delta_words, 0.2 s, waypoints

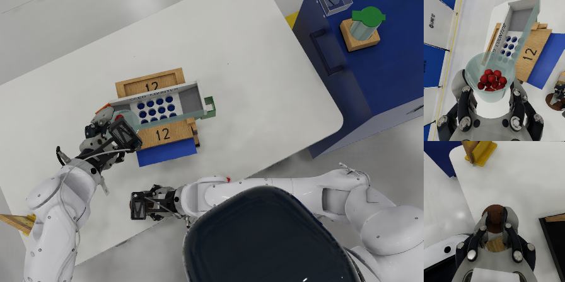R -193 1224 78, -81 58 -2, -3 -1 100, 27. L -208 972 240, 33 53 78, 55 56 -62, 75. Camera 1299, 0 98 20, 100 0 0

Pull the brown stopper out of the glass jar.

R left 18 down 12 near 3 tipaway 0 close 27 L right 12 down 1 away 32 tipaway 1 tipleft 5 close 40
